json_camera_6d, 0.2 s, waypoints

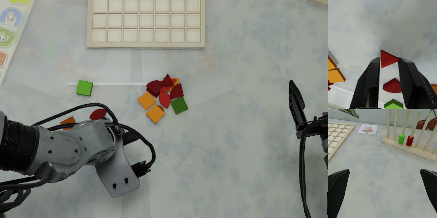R 244 -41 585, -16 -89 43, 99 -17 3, 82. L -90 51 671, 4 5 100, -91 41 2, 20. Camera 686, 0 -13 -99
{"right": {"position": [0.244, -0.041, 0.585], "rotation": [-0.049, -0.433, -0.900, 0.986, -0.165, 0.026], "gripper": 0.082}, "left": {"position": [-0.090, 0.051, 0.671], "rotation": [0.413, 0.909, -0.060, -0.910, 0.415, 0.020], "gripper": 0.020}}

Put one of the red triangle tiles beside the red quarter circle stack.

{"right": {"position": [0.244, -0.041, 0.586], "rotation": [-0.050, -0.434, -0.900, 0.986, -0.166, 0.025], "gripper": 0.082}, "left": {"position": [-0.092, 0.053, 0.673], "rotation": [0.417, 0.907, -0.060, -0.908, 0.419, 0.013], "gripper": 0.008}}
